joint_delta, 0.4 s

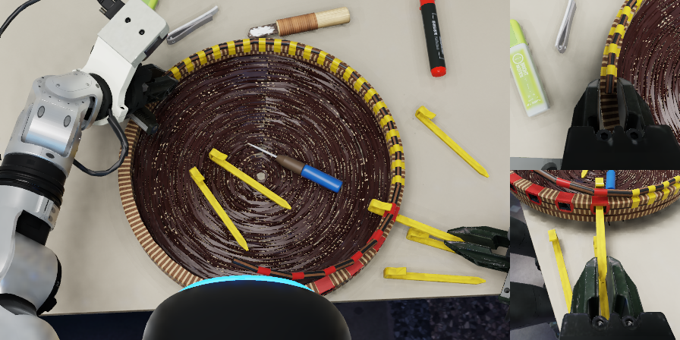R joints -5 -50 2 28 31 -19 79, 237 -211 37, 34 85 -40, 93 -37 -1, 7. L joints -62 37 -38 44 -34 34 -37, 426 113 47, 54 -50 -67, -67 -74 1, 14. Camera -2 0 864, 36 1 -93, 1 -100 -1

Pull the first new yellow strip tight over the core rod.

R494468543549553452510493 L500500500500500500500486
